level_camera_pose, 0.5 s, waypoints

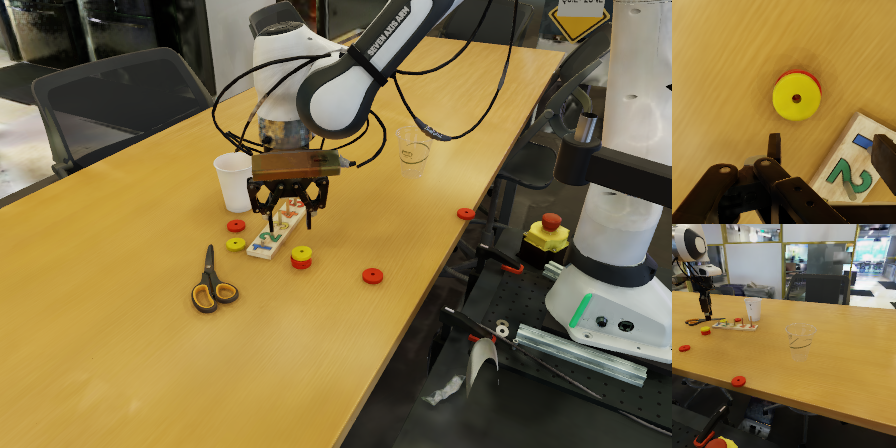R -83 514 788, -1 100 0, -99 -1 -15, 64. Camera 587, 0 54 84, 100 0 0
R479629447499600500401499485064

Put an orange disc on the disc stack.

R452635468500600500401500485064
